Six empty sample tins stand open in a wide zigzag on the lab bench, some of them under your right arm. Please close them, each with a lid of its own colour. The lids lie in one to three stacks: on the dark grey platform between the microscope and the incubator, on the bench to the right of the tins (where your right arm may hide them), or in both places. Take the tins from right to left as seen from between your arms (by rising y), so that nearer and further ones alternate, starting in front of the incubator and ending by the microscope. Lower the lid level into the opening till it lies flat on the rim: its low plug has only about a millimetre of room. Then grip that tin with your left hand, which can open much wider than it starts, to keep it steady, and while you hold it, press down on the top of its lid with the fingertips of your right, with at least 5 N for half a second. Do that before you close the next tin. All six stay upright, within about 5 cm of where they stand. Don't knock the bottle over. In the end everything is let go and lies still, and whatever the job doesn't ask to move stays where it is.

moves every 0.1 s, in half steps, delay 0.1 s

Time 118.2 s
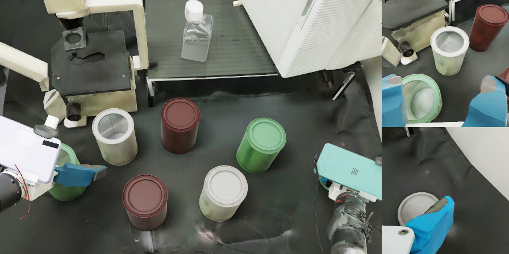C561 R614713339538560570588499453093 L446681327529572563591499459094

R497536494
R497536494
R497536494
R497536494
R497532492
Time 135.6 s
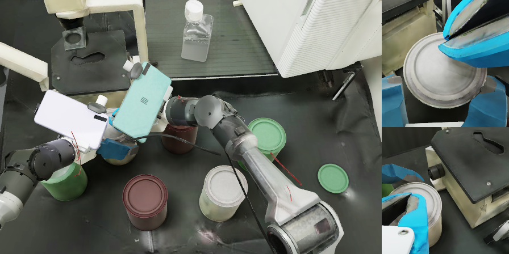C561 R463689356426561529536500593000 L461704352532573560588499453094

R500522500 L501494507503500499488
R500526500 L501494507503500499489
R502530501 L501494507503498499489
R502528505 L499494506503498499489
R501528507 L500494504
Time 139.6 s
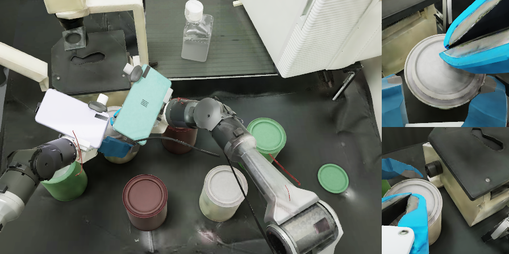C561 R464691357427562529536498593000 L461702353532572561589500454094

R493402496501500507500 L486470470
R489410499503502511500 L491492477494500499500
R489424499505502512500 L494512486491500500500
R489432499505502512500 L496520487491500500500
R488430498505502512500 L497518489491500500500
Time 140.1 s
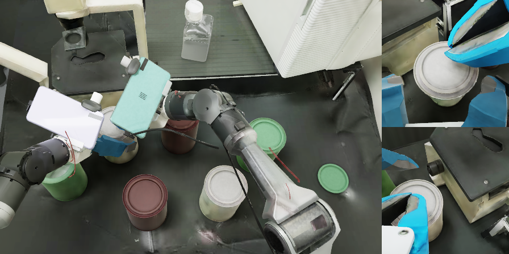C561 R465688357429565527535500594000 L460696351532570563589501454094

R488430498505502512500 L497518489493500501500
R489438499505502512500 L498516490494500499500
R493454496504500509500 L501512494
R495472497 L496482487
R498486499 L493452478
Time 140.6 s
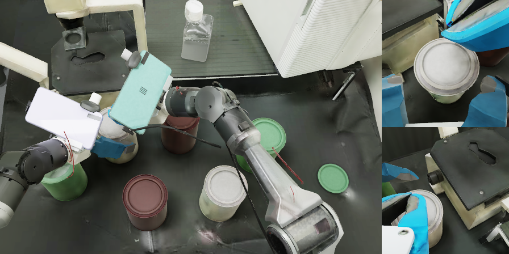C561 R463681357427562529536500593000 L459697350532572562589500454094

L490438479
R531500496500506500500 L485438481
R560502493500512500500 L483450480
R582504491500516500500 L482462477502496501500
R563504501503514499500 L486472484
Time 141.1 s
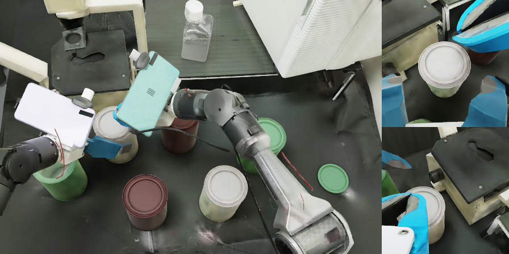C561 R468679355427561530539501592000 L458688346533573560589499454094

R564504502503516499540 L479476484504494500500
R572506501503518499540 L473480483504492500500
R585508497501522498540 L466482478504490500500
R564506502503516499540 L473492482503492499500
R564506502502518501540 L472500481503492499500
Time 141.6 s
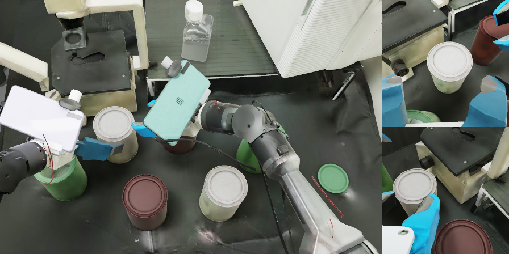C561 R482678353430561538548501588046 L454683343530571563590499457094

R574508500503520499531 L469502482503490499500
R587510498501522498514 L465500480505488498500
R565506500501518498500 L474494489505492498500
R567508501501518498500 L472494490508490497500
R578510498500522500500 L470494489508488497500
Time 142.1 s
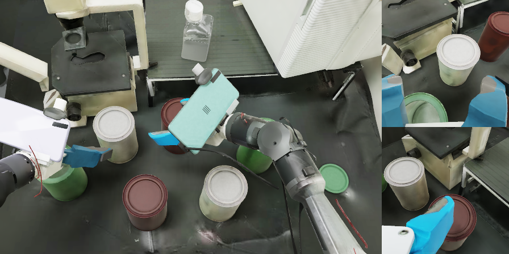C561 R497677351435560547559500581093 L447684338526571566593499463094

R592512496500526500500 L467496485508486497500
R568510499500520500500 L475494492505490498500
R568510499500522500500 L473494491507490499500
R576510497498524499500 L468496488507488499500
R590512495498528499500 L463498485508486497500
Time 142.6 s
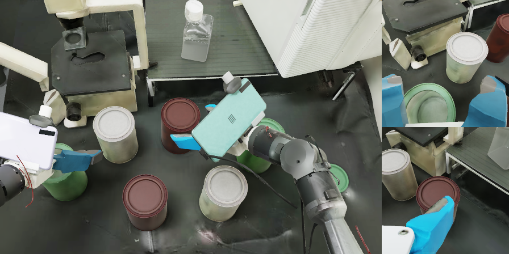C561 R511677349442560555569501572093 L441683335522569569595500470094

R569512498499522497500 L472498490507488499500
R568514495499522497500 L473496491507488499500
R578516493498526499500 L472496490508488497500
R593516494498530499500 L464496488507486499500
R572514497498522499500 L472496492507490499500
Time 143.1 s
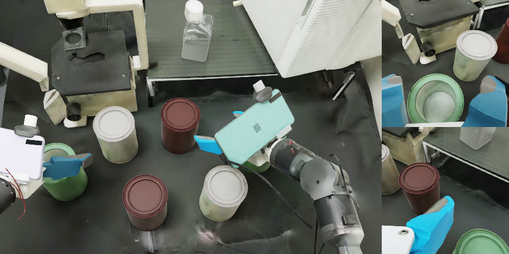C561 R526677347452560564580501559093 L435684332517566573597500478094

R570516496498524499500 L473494491507490499500
R575518490496526498500 L470496489507488499500
R588520487496530498500 L466496487507486499500
R565518491496522498500 L477496492507490499500
R565520491496524498500 L475496492507488499500
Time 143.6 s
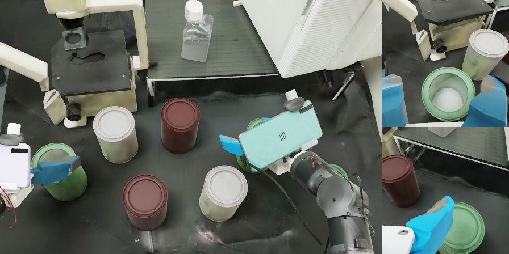C561 R541678346464559572590500544093 L429684329511564576599500485094

R574522489496528500500 L470496489507486499500
R585524488497532501500 L464496486507484499500
R591522489498534499500 L460496486509484500500
R593520490498536499500 L458496485509484500500
R590518493498534499500 L462496487508484502500
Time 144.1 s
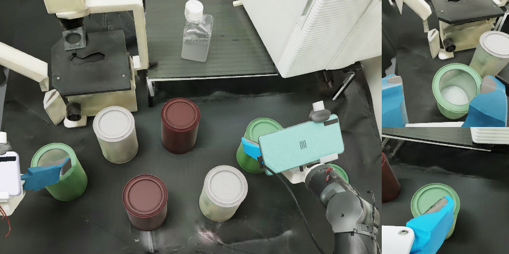C561 R556680343478560577597502526093 L423683326505562578600499494094

R592516492500536500500 L466496487508484502500
R595518491501536498500 L464496486509484500500
R590516493501534498500 L464496486509484500500
R590516491499534497500 L463496485508484502500
R593516490498536499500 L464496486508484502500
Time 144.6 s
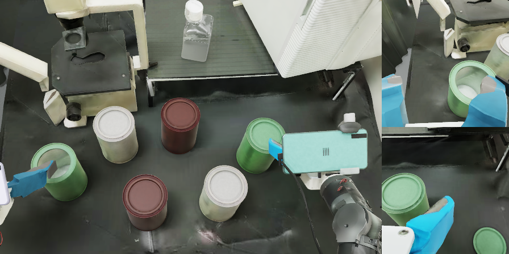C561 R572682341497560580600502503093 L416684322496559580600499505094

R589516490500534500500 L464496486508486502500
R591516489501534498500 L464496486508484502500
R594518488501536498500 L464496486508484502500
R590516491501534498500 L466494487508486502500
R593524490501534498500 L464496488507486504500
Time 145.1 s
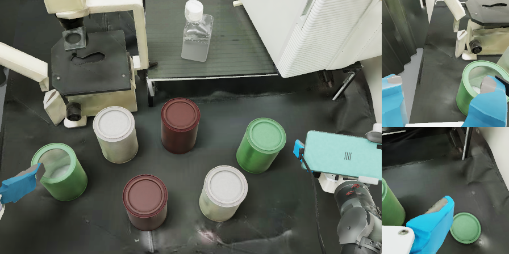C561 R589684339515560578598502479093 L410684319488557581599499515094

R593532490498534499500 L466496487507486504500
R593542490498534499500 L466496487508484502500
R584558490498530499500 L466496487508484502500
R576570492498524499500 L464494486507484504500
R566578494498522499500 L464494486507484504500
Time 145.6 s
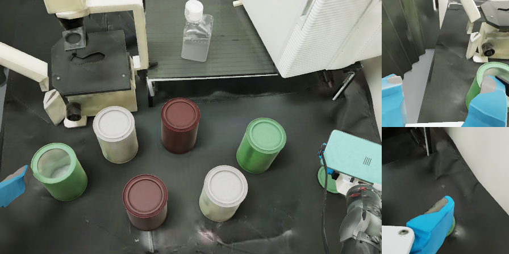C561 R606690336533560573590502457093 L404684315479554581597499525094

R547556497498514499500 L473494491505488503500
R530562500499508497500 L484494496505494503500
R519572503 L493496501
R514586503 L496496503
R511572501 L498494504
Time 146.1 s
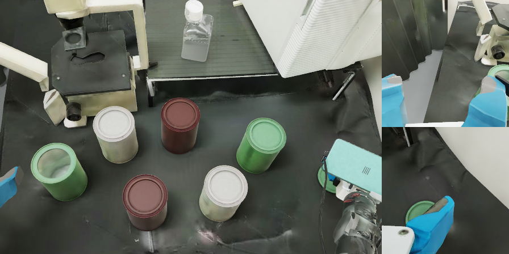C561 R613701335539560570586502450093 L400684314474553580595499531094

R508560502 L500494504
R504550505 L499496502
R504548505 L499498502
R501544503
R501538503
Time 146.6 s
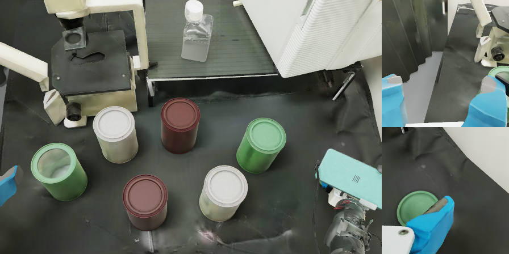C561 R614714335539561569586502449093 L400683314473552581595500531094

R502532501
R502530501
R500528500
R498528499
R498530499
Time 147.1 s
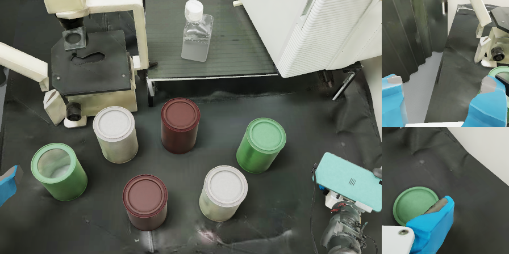C561 R614718335539560569586502449093 L400683314473552581595500531094

R498524499
R498518499
R498514499
R498512499
R496514498
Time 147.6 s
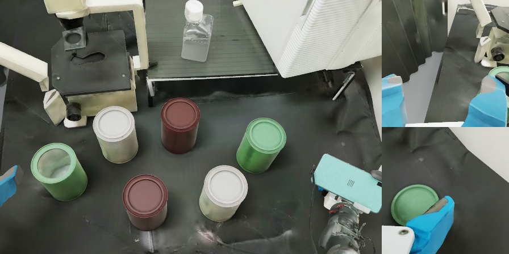C561 R615720335540560570586502449093 L400683314473552581595500531094

R496514498
R496510498
R497506501
hold
hold
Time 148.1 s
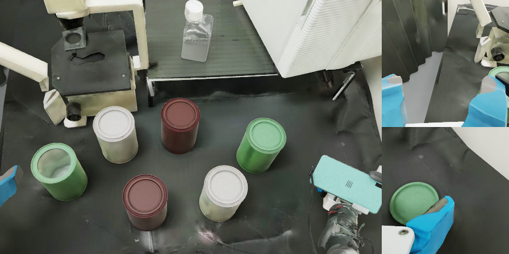C561 R614721335539560569586501450093 L400683314473552581595500531094

hold
hold
R501508507
R504514513501498498500
R505516516
R503512515
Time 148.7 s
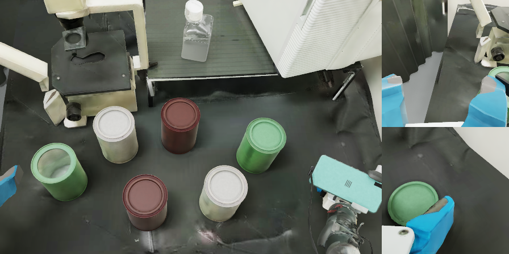C561 R615723336540561569586501450093 L400683314473552581595500531094

R501508512
R502508510
R503510511501498498500
R503510511
R503508511
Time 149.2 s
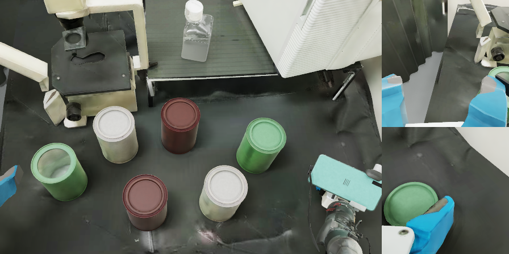C561 R616726338540560570587501450093 L400683314473552581595500531094

R501504507
R499500506
R498498504
R498500504
R498500504
R498498504
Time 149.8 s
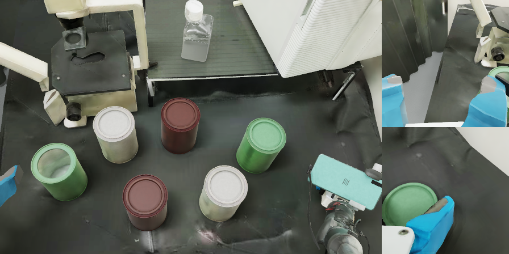C561 R617727339540559570587500450093 L400683314473552581595500531094

hold
hold
hold
R500500500500500500483
R500500500500500500483
R500500500499500502492
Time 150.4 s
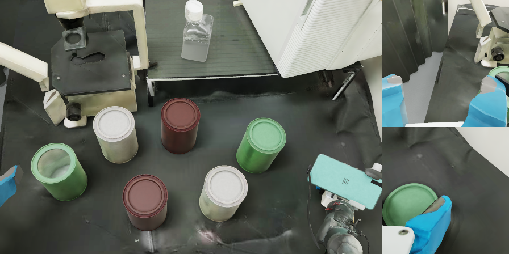C561 R616726339540559570587500451083 L400683314473552581595500531094

R500500500499500502494
R500500500499500502494
R500500500499500502494
R501502498500500500504
R499502497
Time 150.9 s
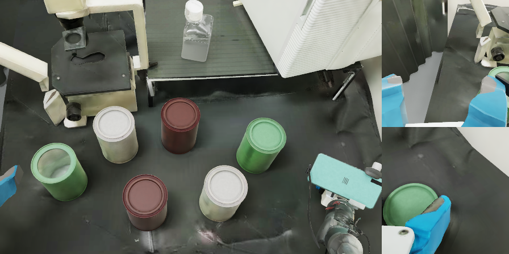C561 R616726339539560570587500451082 L400683314473552581595500531094

R499494497
R501486498
R499466497
R499442497
R503400499
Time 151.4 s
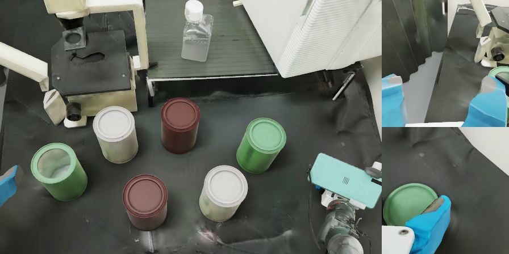C561 R615725338538561570588500452082 L400683314473552581595500531094

R504370502
R498356499
R493354496
R461370493500490500500
R431382494499480502500
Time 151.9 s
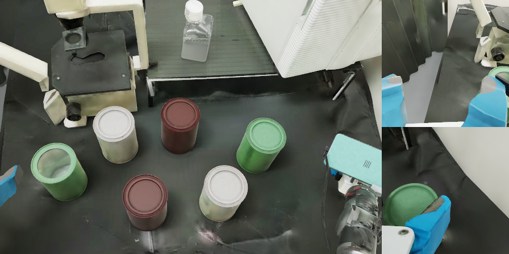C561 R616699339539560570587500451082 L400683314473552581595500531094

R408418495498472499500
R403446497500468500500
R407464497500470500500
R430476500501476498500
R429476502503474499500
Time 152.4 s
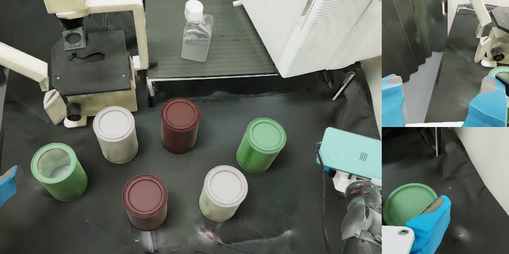C561 R601686337527561574594500466082 L400683314473552581595500531094

R423474501504472497500
R410474500504466497500
R436478503504476497500
R436478503504474497500
R427478502504470497500
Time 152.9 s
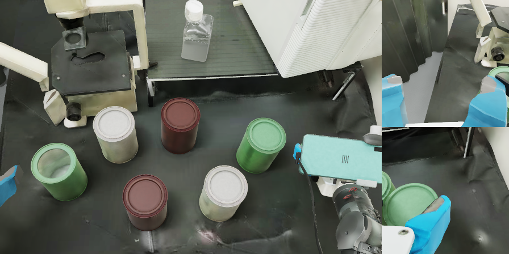C561 R585683337512562578599501484082 L400683314473552581595500531094

R416476501504466497500
R408476499504464500500
R406476498504464500500
R412476499505466498500
R412476499505464498500
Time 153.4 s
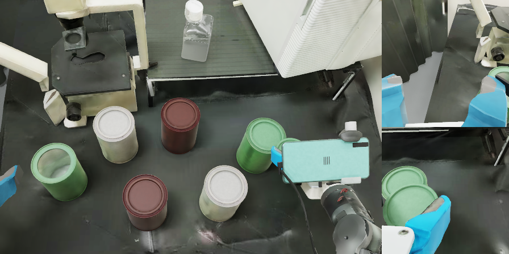C561 R569681336494562579600501506082 L400683314473552581595500531094

R411474499505462498500
R415476499505464498500
R411478499504464500500
R409482498502464501500
R415484499502466501500
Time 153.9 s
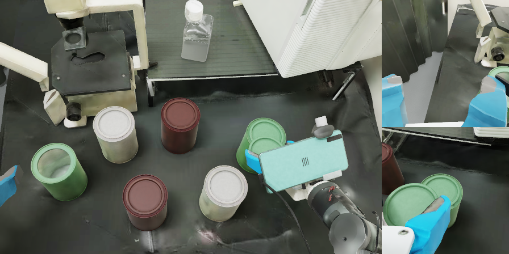C561 R552678335476560576595500530082 L400683314473552581595500531094

R415486499502466501500
R411490499502464501500
R412490499502466501500
R409490498502466501500
R409492498502466501500
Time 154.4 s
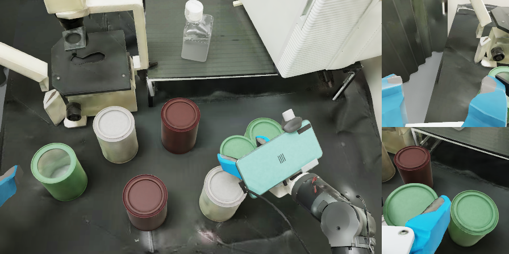C561 R535677334458561568585501552082 L400683314473552581595500531094

R408492499503466499500
R409492502504468500500
R408490504504470500500
R409490507505470503500
R432490510505478503500
